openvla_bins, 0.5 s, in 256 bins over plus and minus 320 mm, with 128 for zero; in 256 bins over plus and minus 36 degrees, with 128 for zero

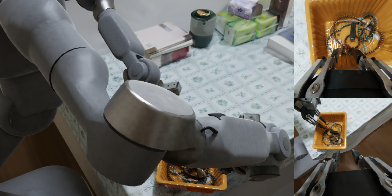R 225 198 998, 0 35 94, 100 0 -1, 40. L 105 160 1241, 40 78 49, -26 61 -75, 40. Camera 957, 0 -77 -63

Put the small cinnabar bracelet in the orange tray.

128 128 128 128 128 128 117 129 132 130 129 129 128 164
